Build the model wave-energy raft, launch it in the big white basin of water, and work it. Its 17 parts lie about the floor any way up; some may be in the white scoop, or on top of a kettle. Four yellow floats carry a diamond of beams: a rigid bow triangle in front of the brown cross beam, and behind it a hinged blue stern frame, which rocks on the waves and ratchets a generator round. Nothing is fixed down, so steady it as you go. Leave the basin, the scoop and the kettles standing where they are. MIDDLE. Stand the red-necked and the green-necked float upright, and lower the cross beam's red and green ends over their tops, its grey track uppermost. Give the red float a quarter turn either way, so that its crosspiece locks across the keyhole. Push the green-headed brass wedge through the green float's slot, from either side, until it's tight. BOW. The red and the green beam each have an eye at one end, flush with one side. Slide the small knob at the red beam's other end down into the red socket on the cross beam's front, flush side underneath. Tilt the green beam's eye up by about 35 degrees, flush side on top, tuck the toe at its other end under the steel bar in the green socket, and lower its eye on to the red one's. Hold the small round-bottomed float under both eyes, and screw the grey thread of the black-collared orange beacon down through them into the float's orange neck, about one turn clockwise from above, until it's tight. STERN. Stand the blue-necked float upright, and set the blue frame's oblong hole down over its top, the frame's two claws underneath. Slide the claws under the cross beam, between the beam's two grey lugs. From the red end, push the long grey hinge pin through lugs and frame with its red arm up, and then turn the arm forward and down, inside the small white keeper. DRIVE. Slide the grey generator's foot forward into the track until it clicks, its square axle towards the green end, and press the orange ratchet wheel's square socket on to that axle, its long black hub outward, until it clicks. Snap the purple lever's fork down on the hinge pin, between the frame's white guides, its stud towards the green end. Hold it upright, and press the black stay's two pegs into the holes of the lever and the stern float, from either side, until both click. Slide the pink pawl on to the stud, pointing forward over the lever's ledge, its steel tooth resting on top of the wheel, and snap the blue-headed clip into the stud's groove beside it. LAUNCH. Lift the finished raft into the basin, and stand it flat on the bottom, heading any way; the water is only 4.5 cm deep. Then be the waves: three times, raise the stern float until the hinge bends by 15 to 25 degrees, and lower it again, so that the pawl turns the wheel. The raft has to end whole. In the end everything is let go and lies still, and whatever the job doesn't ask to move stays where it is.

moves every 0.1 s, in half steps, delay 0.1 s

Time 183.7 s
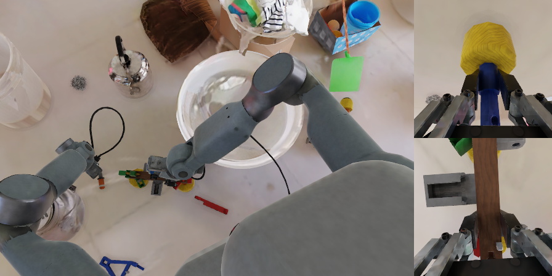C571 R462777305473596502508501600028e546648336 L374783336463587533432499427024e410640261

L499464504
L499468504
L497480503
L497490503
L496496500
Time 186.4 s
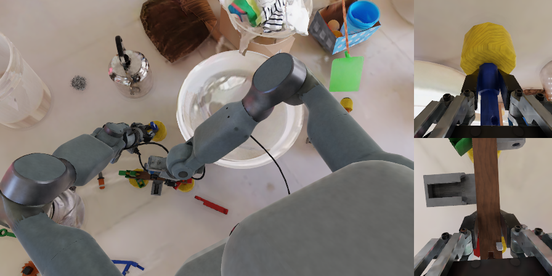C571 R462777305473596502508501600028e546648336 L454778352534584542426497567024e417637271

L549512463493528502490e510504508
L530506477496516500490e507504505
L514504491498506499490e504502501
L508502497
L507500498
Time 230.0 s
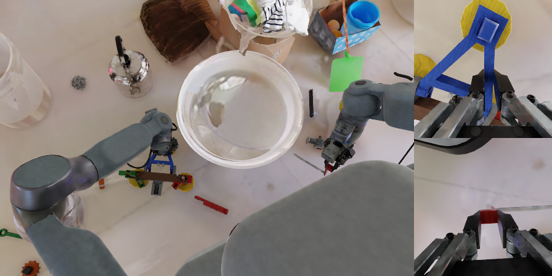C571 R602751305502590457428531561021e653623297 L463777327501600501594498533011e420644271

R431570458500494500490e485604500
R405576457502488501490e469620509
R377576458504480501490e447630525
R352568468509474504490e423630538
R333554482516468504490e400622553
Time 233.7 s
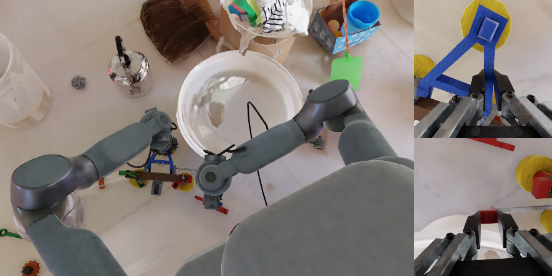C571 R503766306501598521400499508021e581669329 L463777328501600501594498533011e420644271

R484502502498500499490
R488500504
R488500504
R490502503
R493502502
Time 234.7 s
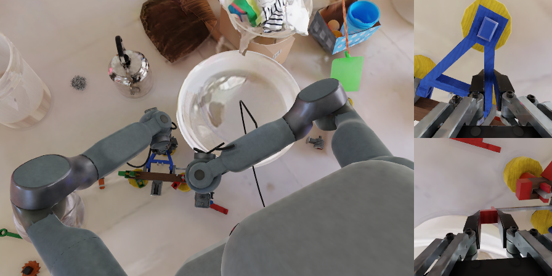C571 R497766307501598521400499508021e574669329 L463776328501600501594498533011e420643271

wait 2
R476500501
R455500504
R451500504
R475500503
R480500503
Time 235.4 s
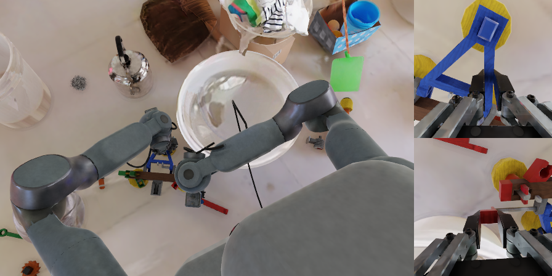C571 R489766307500598521400499507021e569669329 L463776328501600501595498533011e420643271

R480500503
R477500504
R482500502e479490505
R487500501e481488505
R489500502
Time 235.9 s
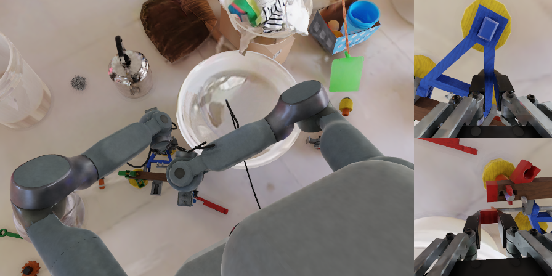C571 R484766308501598520400499508021e564669329 L463776328501600501595498533011e420643271

R490500503
R490500503
R491502501
R489502500
R493500502
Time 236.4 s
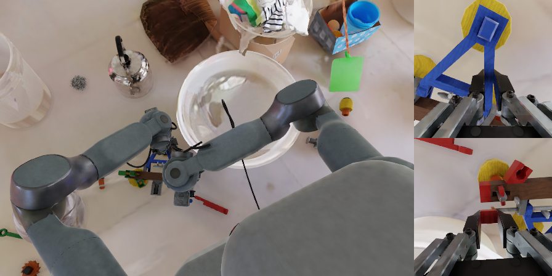C571 R482766308501598521400499507021e561668329 L463777328501600501595498533011e420643271

hold
hold
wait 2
R493500502
R486500503
R484500502
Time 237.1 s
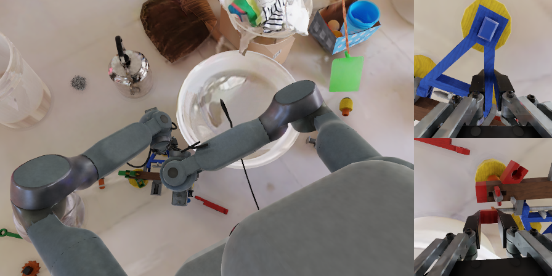C571 R480766308501598521400499508021e560668328 L463777328501600501594498533011e420644271

R489500502
R490500503
R490500503
R490500503
R490500503e487488506
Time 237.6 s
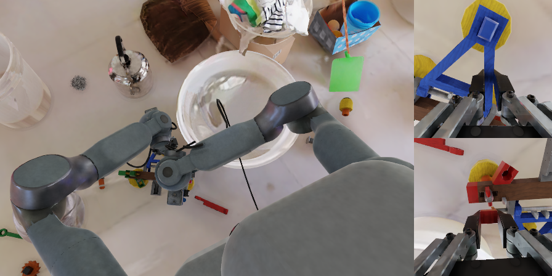C571 R477766308501598520400499508021e557668328 L463777328501600501594498533011e420644271

R492502503e488486508
R497502503
hold
hold
hold
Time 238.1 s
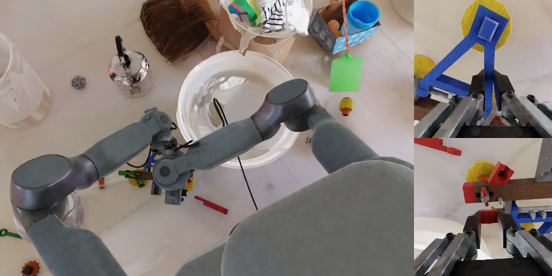C571 R476766309501598520400499508021e555667328 L463777328501600501594498533011e420644272

L501502498496498499490
L501506498492496499490
L500504500494498500490
hold
hold
hold
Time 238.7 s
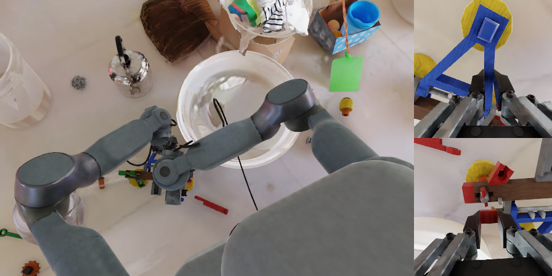C571 R476766309501598521400499508021e555667328 L463777328502600498594499534011e421644272

hold
hold
hold
hold
L499502497500500500514
L499502497500500500506
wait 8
R493498502496498500490
R486498503493498502490
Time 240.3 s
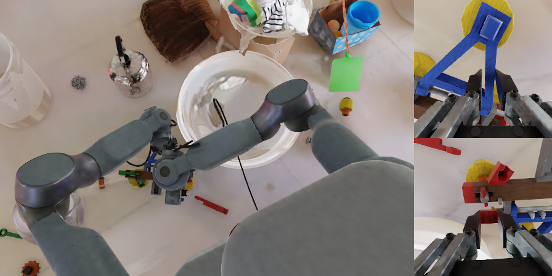C571 R476766309501598520400499507021e555667328 L463777328502600497594499534017e421644272

R485498505493500502490
R486498503500500500490
R485500500
R484500498
R486500499502500501490e480488503
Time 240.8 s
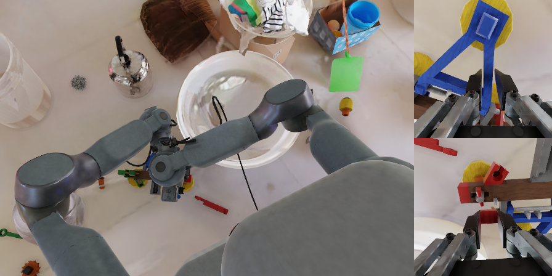C571 R473766309501598518400500507021e554667328 L463777328502600498594499534017e421644272

R486500499504500501490e478488502
R485500500
R487500499
R492500499
R494498498
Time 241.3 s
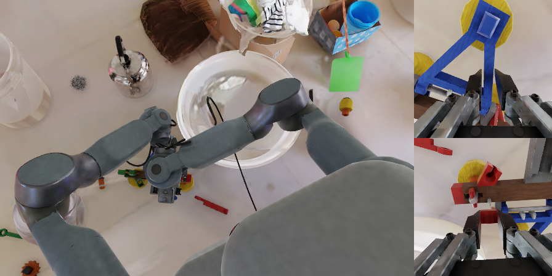C571 R471766310501598520400500508021e551665328 L463777328502600498594499534017e421644272

R494498498
R494500498
R494500498
R496498499
R496498499
R496500499
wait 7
L500500500500500500494
L500500500500500500494
L500500500500500500491
L500500500500500500493
L502500501500500500494
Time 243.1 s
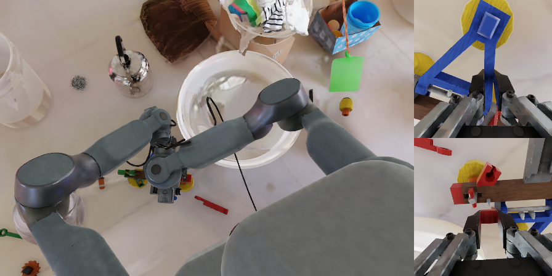C571 R471766309501598520400500508021e550665328 L463777328502600498594499534011e421644272

L502500501500500500495
L502500501500500500495
L502500501500500500504
hold
hold
hold
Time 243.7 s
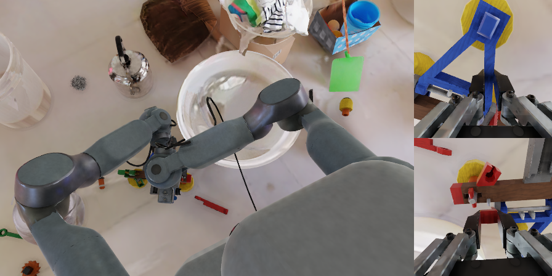C571 R471766310501598520400500508021e550665328 L463777328502600498594499534011e421644272

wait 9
R497500497500500500506
R497502497
R497506492
R497506492
R497506492
R497506492
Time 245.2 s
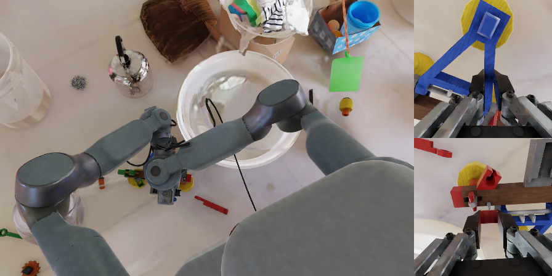C571 R471767308501598520400500507021e550666327 L463777328502600498594499534011e421644272

R497508492
R497508492
R497504497
hold
hold
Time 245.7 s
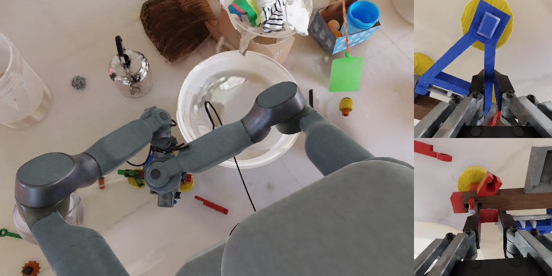C571 R471768307501598520400500507021e549667326 L463777328502600498594499534011e421644272

hold
R497500501502500501514
R498500499502500501507
hold
R504500500
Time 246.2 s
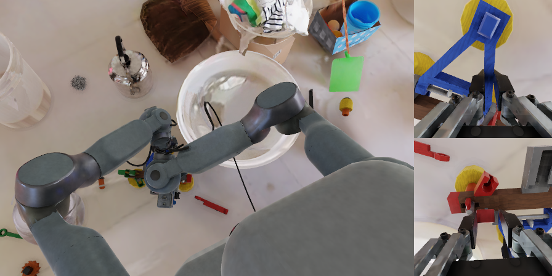C571 R470768307500598521400499507029e549666327 L463777328502600498594499534011e421644272

hold
hold
R503468493500500500508
R503434486500500500508
R498438489500500500529
R497458492500500500525
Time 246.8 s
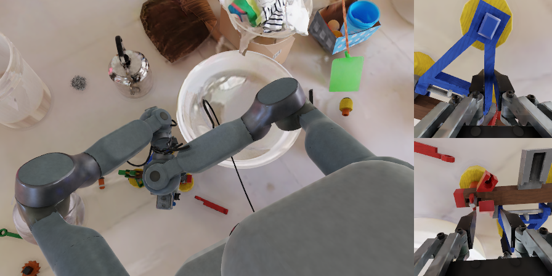C571 R470761305501598521400499507038e549664328 L463777328502600497594499534011e421644272

R500482496500500500517
R497492497499500502505
hold
hold
hold
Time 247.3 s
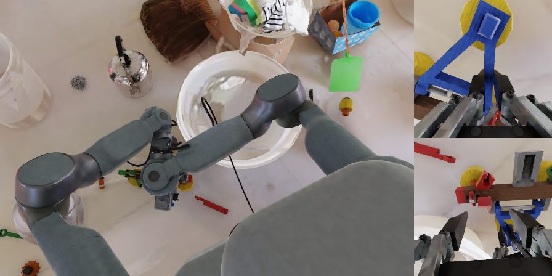C571 R470757305500598521400499507059e548662329 L463777328502600497594499534011e421644272

hold
L498500499500500500490
L499500497
L499500497500500500514
L501500498500500500511
L501500498500500500509
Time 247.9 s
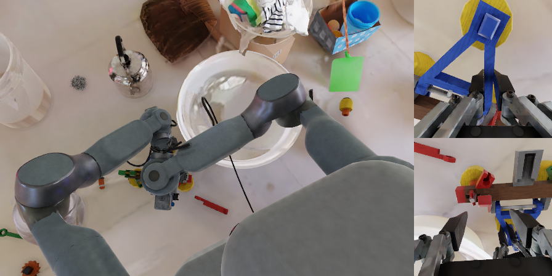C571 R470757305500598521400499508059e548662329 L463777328502600498594499534018e421644272

hold
hold
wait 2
L500488500500500500508
L500476500500500500508
L499470502500500500505
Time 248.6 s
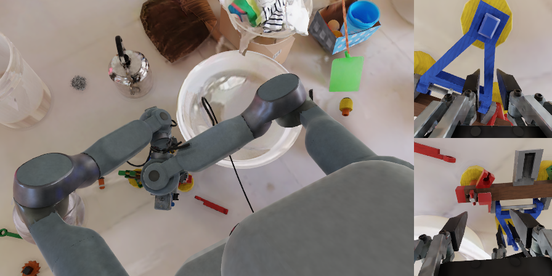C571 R470757305500598521400499508059e548662329 L463775327502600497594499534026e420643272

L501468503
L501468503
L502474501
L502476501500500500522e489498489
L503474499498500499522e489498489
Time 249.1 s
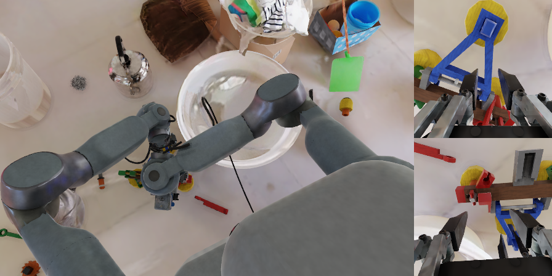C571 R470757305500598521400499508059e548662329 L463769328501600498594500534030e418639271

L506482500499500497516
L504494500501500498505
hold
hold
hold
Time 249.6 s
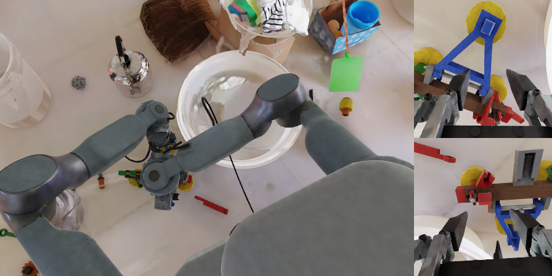C571 R470757305500598521400499508059e548658331 L463766328502600498594499534049e417639270

hold
R503480493500486500500e496474516
R521444478499460497500e491418544
R550420470500442494500e489370560
R560434478501452492500e494382549
R539470494502476494500e498440523
R512492503503494499500
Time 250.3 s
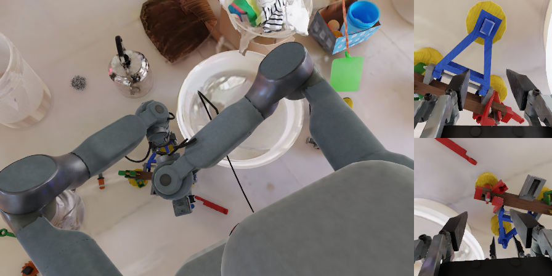C571 R479745298498598518403503476059e547643338 L463766328502600498594499534049e417639270

R503500503
hold
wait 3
R500504500500496500500e500502500
R498514499498490499500e501508498
R501530496497482497500e503516497
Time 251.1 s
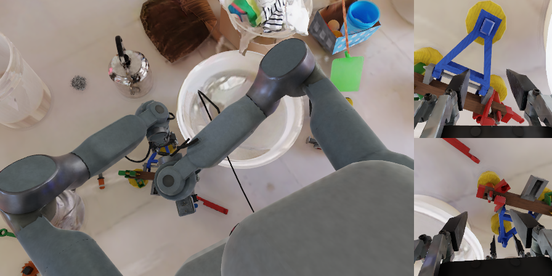C571 R479746298497598518404503472059e547642339 L463766328502600498594499534049e417639270

R507546494496474494500e507524494
R513558490494468493500e509530493
R519566484492464493500e514534491
R530574477489460489500e517538489
R541578471485456488500e518540488
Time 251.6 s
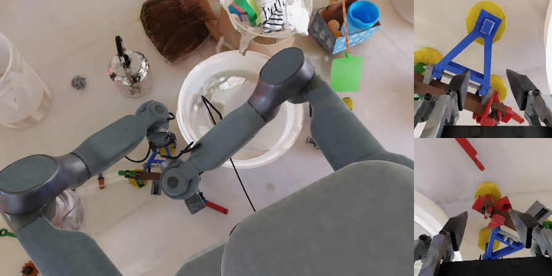C571 R481760294498599512418505443059e550649337 L463766328502600498594499534049e417639270

R553580469484456485500e518540488
R563578465485458483500e517540485
R571574461485460483500e515538484
R575566463483462483500e517534485
R575556467483466483500e516530487
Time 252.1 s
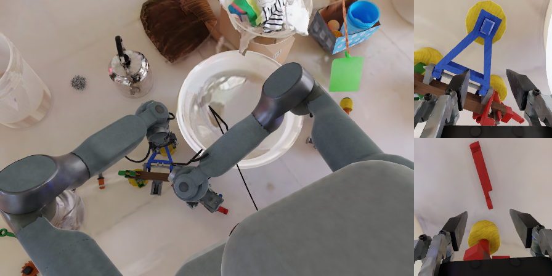C571 R497778285509600498447503415059e553657334 L463766328502600498594499534049e417639270

R566544474487474484500e513526488
R552532482492480488500e508520490
R530518488494488493500e505512493
R515508495e503504497
R504502500
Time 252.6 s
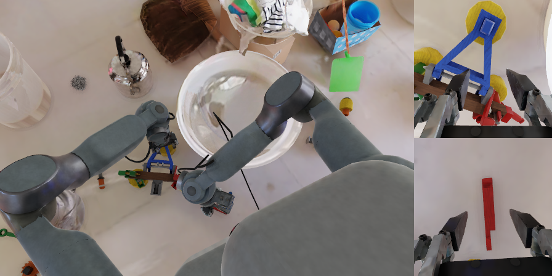C571 R507784280518598493461500408059e556662332 L463766328502600498594499534049e417639270

hold
hold
hold
R503524497500500500485
R504548495500500500485
R507556492500500500482
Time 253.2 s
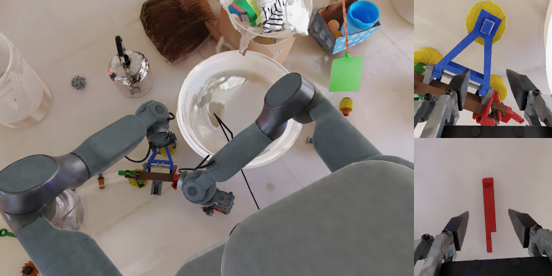C571 R508789280518598493461500408048e556664331 L463766328502600498594499534049e417639270

R507554492500498500490
R509552493500500500494
R509548493
R506530496
R501510498500500500462
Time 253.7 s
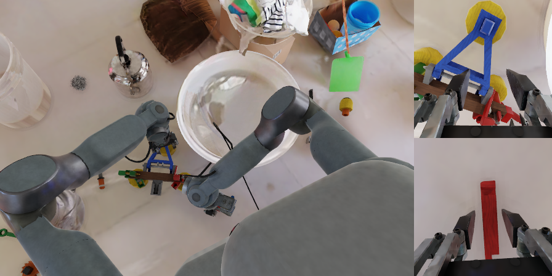C571 R510800279518598493461500408038e555669327 L463766328502600498594499534049e417639270

R496502499500500500462
R496500499500500500473
R496500499500500500481
R496500499500500500481
R496500499500500500481
R498466499
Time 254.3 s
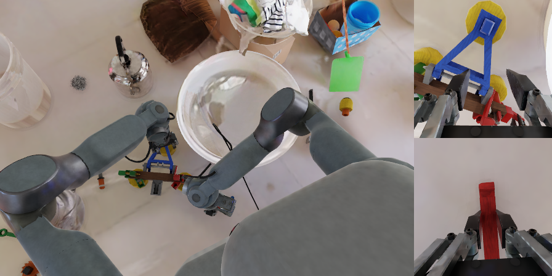C571 R510800279518598493461500408019e555669327 L463766328502600498594499534049e417639270

R500430500
R496446500
R494480500
hold
hold
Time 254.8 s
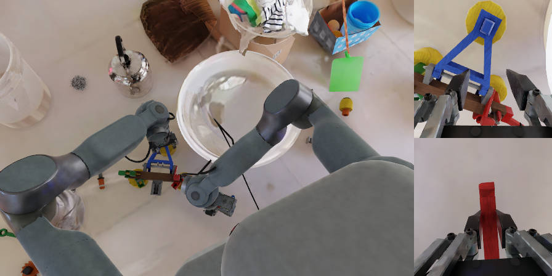C571 R509792278518598493462500408019e557664331 L463766328502600498594499534049e417639270

hold
R506496507499500502490e505490509
R519486518498498506490e516468526
R540472535495498507490e529438546
R561456541490498509490e541408559
R577438539487498510490e554384564
R589420526483502511490e565368558
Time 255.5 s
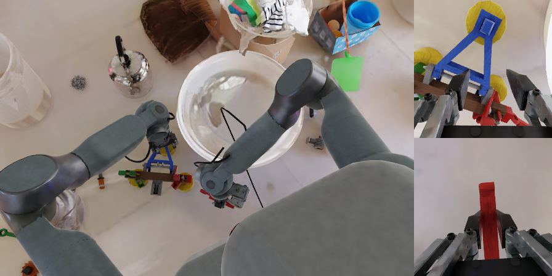C571 R519784285510598486462491408019e565648339 L463766328502600498594499534049e417639270

R589404503478504513490e572362546
R584394483475508514490e576364530
R571390461473510513490e576376515
R551396453476510512490e568396503
R531414454480510512490e555422496
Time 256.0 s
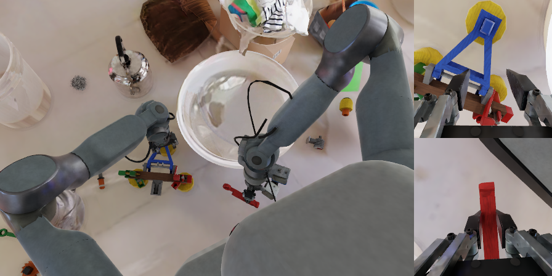C571 R536759279496593464458466416019e581621347 L463766328502600498594499534049e417639270

R516446470488506508490e534452494
R508478486495502502490e514480497
R501494496
hold
hold
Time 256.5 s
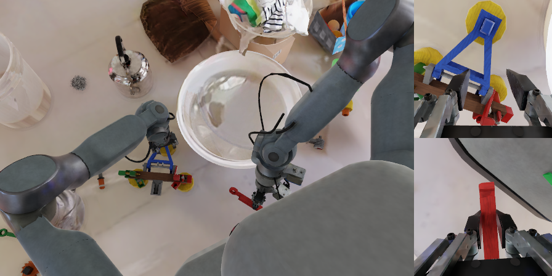C571 R538752275492591460457460419019e590610345 L463766328502600498594499534049e417639270

hold
R484490519502504507490e516486498
R440464571507514526490e547454488
R391424631513520550490e584422473
R369378666518520565490e607408456
R375346666521516568490e612416443
R405346633519508561490e598438442
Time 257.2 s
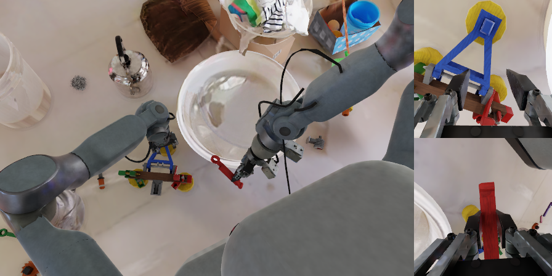C571 R512728304448581471466450420019e604598340 L463766328502600498594499534049e417639270

R445390581514504540490e564464458
R482456536507502516490e526486482
R497490507
hold
hold
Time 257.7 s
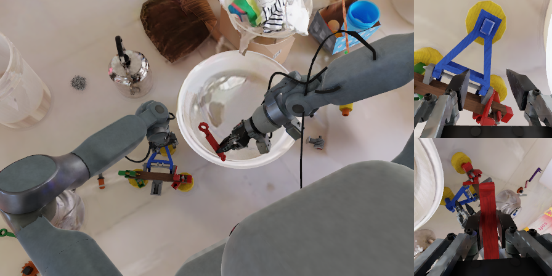C571 R505714314435572477474450418019e615591333 L463766328502600498594499534049e416639270

hold
L497498501e500498500
L490492505503504503500e494492498
L479484511509510506500e488486491
L468476515512514507500e480478486
L462468515514518508500e475470482
L460460519518524509500e471464476
L460450519521526512500e469460471
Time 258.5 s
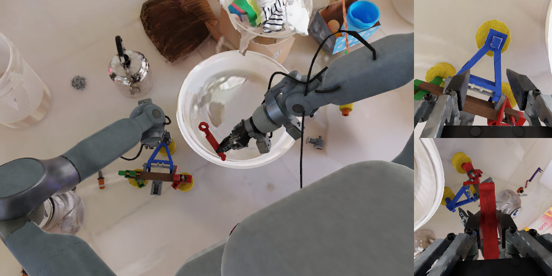C571 R505714314435572477474450417019e615591333 L455760333496599510598502520049e412633266

L463442518523530513500e466456467
L472434517523532511500e466452461
L477426515523534511500e464450456
L487420512525538512500e466450450
L498416506525540512500e467450446
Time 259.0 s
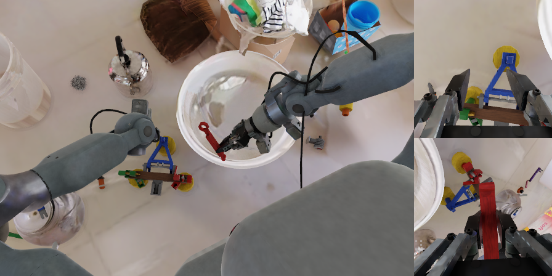C571 R505714314434572477474450417019e615591333 L446742339490593535599513492049e403622255

L511412498526540510500e469450441
L524408492526542510500e473452438
L534406485524542509500e474456434
L544404481524540509500e479460434
L551404475524540509500e481466433
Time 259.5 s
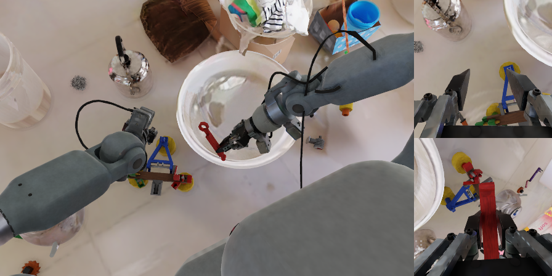C571 R505714314434572477474450417019e615591333 L451721339498583556590527465049e397612242

L560408468524540509500e485470434
L563412465524536509500e488474437
L567416462523534507500e491478441
L567420462521532506500e493482441
L560426463519528505500e495488447
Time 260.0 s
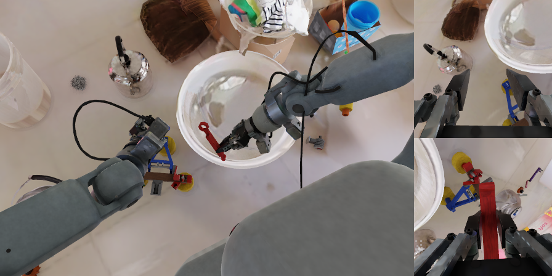C571 R505714314434572477474450417019e615591333 L467696332514567573569546444049e394606225

L557434464517524507500e497490454
L549444468515520506500e498494461
L541454473511516504500e500494468
L527468480509512504500e499496476
L515480489506506502500e500498485
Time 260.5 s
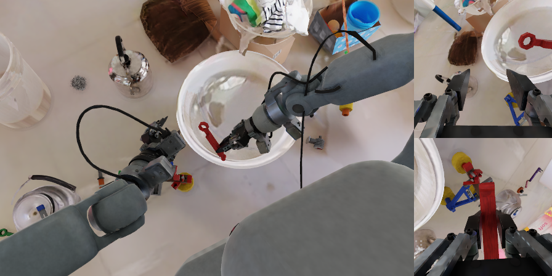C571 R505714314434572477474450417019e615591333 L478683325524558578557557440049e393604216

L505494493e500498494
hold
hold
hold
hold
